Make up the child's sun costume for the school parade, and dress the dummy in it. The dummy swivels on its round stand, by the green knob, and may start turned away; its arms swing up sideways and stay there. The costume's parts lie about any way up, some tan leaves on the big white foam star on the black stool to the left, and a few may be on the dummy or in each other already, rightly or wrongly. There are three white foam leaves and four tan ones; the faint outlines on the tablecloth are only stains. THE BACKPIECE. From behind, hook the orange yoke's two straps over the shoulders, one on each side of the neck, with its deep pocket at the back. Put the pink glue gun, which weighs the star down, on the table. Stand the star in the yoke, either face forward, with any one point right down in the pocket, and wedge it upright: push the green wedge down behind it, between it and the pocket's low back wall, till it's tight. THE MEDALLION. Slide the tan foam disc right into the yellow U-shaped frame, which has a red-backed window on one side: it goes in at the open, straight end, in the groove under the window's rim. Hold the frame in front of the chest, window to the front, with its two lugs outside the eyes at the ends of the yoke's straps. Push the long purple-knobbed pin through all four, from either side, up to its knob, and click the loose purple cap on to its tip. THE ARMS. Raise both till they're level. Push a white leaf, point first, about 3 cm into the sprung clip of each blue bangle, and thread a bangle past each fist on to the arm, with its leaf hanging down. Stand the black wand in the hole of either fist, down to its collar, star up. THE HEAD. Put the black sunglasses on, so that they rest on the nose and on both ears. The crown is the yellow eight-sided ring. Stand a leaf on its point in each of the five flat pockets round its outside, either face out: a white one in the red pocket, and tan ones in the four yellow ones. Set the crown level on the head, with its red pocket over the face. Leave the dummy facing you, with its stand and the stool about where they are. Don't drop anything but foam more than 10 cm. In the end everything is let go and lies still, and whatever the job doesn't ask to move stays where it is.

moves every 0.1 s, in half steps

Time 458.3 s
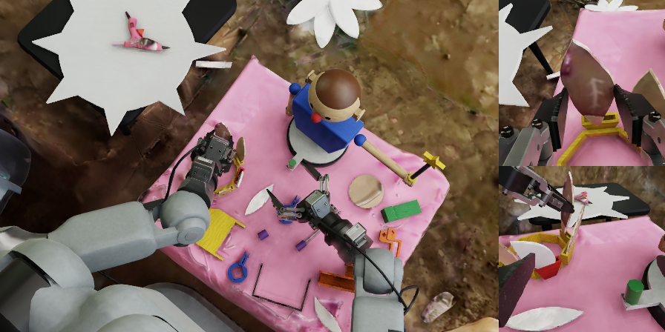C575 R525791324438527574577499564100e562744183 L491796350517563576594513468039e392734264

L501518493
L501520493499504503490
L503516492
L503514492
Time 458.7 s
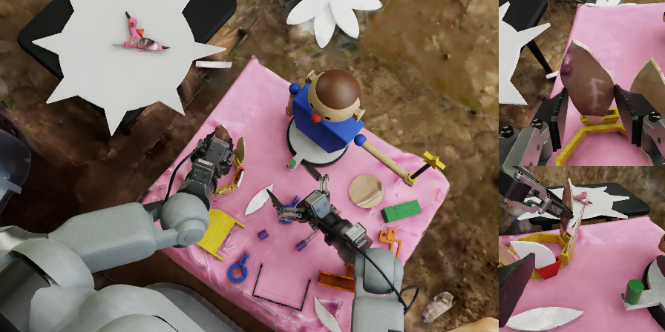C575 R525791324438527574577499564100e562744183 L491799350517563576593514467039e392734264

L503514494501504502490
L503518494
L501516493
L502510495
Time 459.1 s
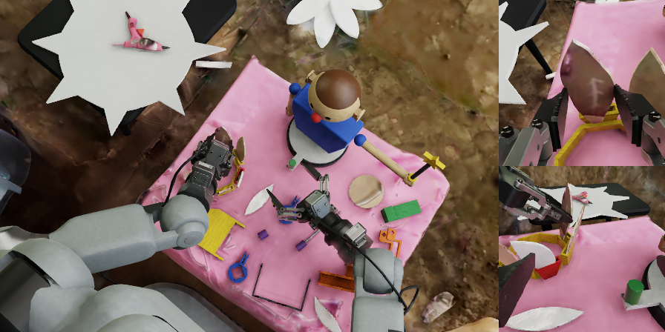C575 R525791324438527574577499564100e562744183 L491801349518562576593515466039e392734264

L503506496
L503506496
L503504496
L503504496
L503504496
L503504496
L503504496
L503504496
L501504497
hold
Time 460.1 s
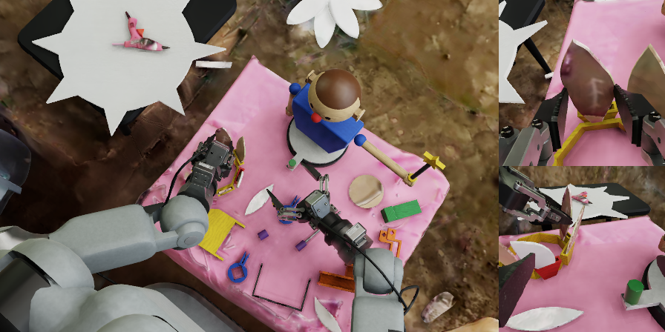C575 R525791324438527574577499564100e562743182 L491801349518563576593515465039e392734264

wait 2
R521498480496506497500 L502500499500500500514
R544498459494512497500 L502500499500500500513
R555498446492514497500 L502500499500500500511
R531496468496508500500
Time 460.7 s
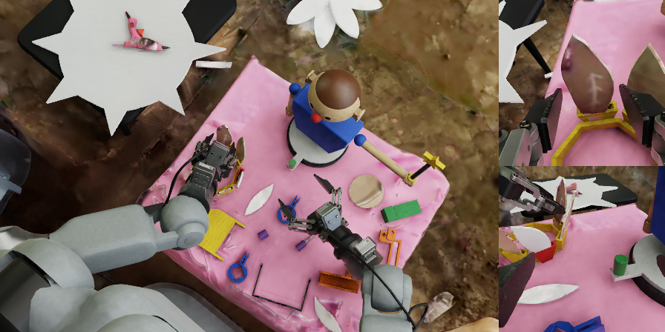C575 R533791317444531577581501558100e564741173 L492801349518563576593515465049e392734264

R530492471497508499500 L497490490
R542494460495514498500 L493480479
R557500445490516498500 L493474470
R530496466496508500500 L495484482
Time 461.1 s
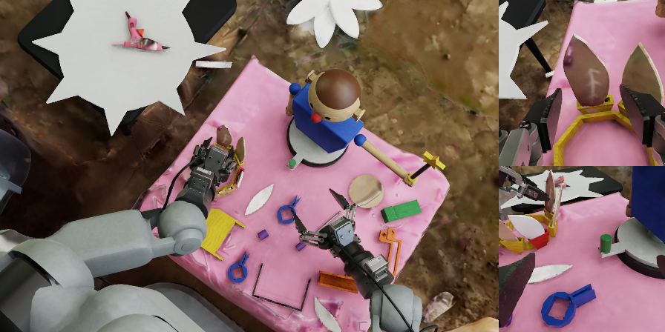C575 R541790309451535580586502551100e565739164 L491798345518563576593515465050e390733263

R532494470497508499500e492492463 L485482483500496500505
R544494459495512498500e490488451 L468474483500490500505
R558500447490516498500 L465468480500488500500
R535498468495510498500 L478478489502494499500
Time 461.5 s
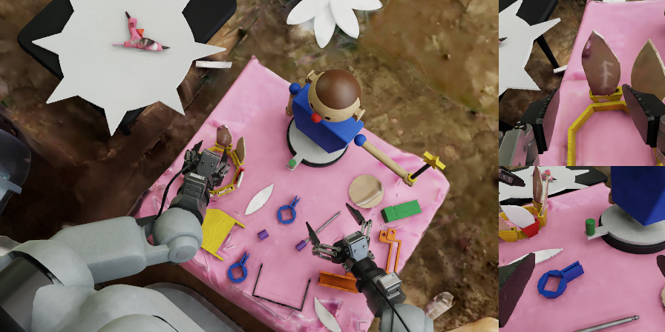C575 R550789302458538582590504544100e564736155 L486794341514563577594515471054e388732259

R531496468495510498500 L471490506501488497500
R543494457495512498500 L452496525501478497500
R555496446492514497500 L442494532501472497500e512512467
R533498467495510498500 L463498519502484499500e508510473
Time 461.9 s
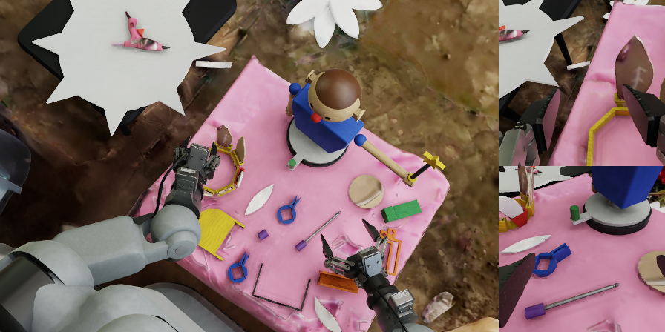C575 R558789294466543584593504536100e565731147 L478793345505562578598513483054e389732256

R531496468495508498500 L463502519502484499500
R541496458493512499500 L455502526501478497500
R559498449492516497500e494472454 L445500533501472497500
R531498468495508498500e490486472 L466498522499482498500
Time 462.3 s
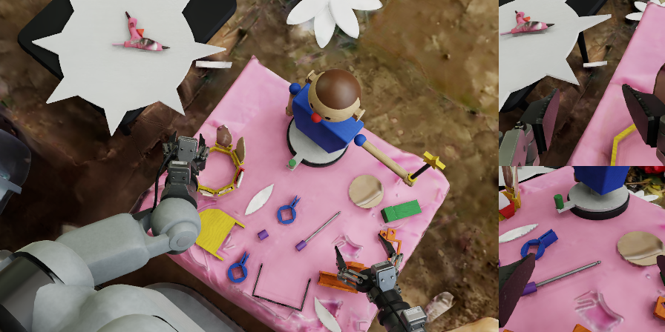C575 R567788287473547584596505528100e565726140 L470793349495562579599512497054e392734252

R533498467495510498500 L471500526500484496500
R546496458495514498500 L463502533499478494500e526518477
R555498446492514497500 L453504540499474494500e536524474
R533498467495508498500 L470502525500484496500
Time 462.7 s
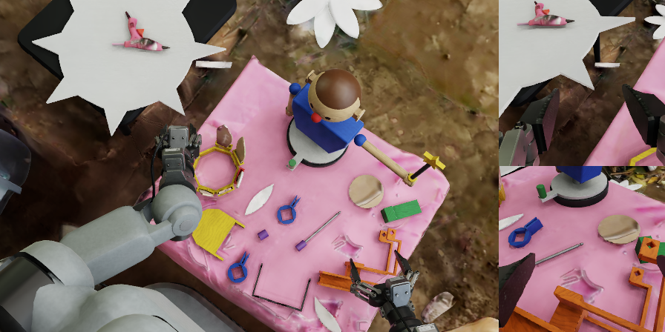C575 R575788279480550584598504520100e564722134 L464794355487563577599508510054e396738249

R533498469495510498500 L472502528500484496500
R543498457493512499500 L468506535499478494500
R555498446490514498500 L461506543498474492500
R535498468495510498500 L475504526500484496500e529516491
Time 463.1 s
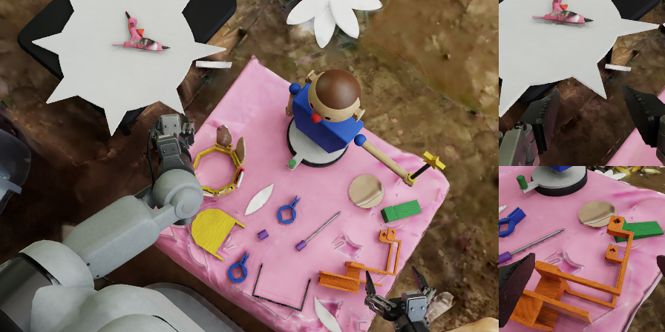C575 R584787272488554583599504512100e564717128 L459795361480564574597504522054e401741249

R533498467495510498500e487486480 L475502529499484494500e532516492
R543496457493512499500 L473510534497480490500
R555496449492516497500 L464506548499474489500
R533498469495508498500 L476504528499484494500
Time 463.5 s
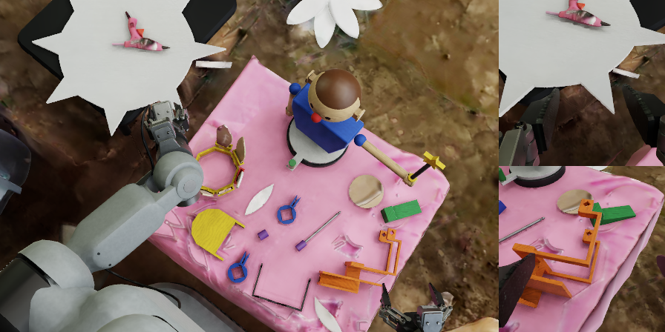C575 R592787264495558581600504503100e562712124 L454797367475567570594499535054e408744250

R531498468495508498500 L479504529499484494500
R548496457495512498500 L476510535497480490500
R557498445492516497500 L468510546496476488500
R534500466495510498500 L476504528498484492500
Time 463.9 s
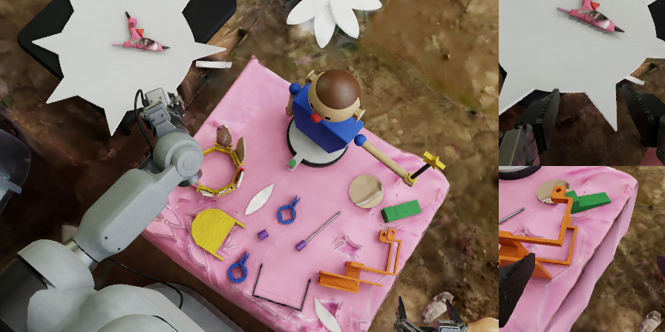C575 R601786256503561579600503495100e561708120 L450799374471570566589494546054e413746254

R531498468495508498500 L479504529498486492500
R543496457493512499500 L477512534496482488500
R558496447490516498500e482486482 L470510547497476486500
R535498468495510498500e486496490 L481506528498484492500
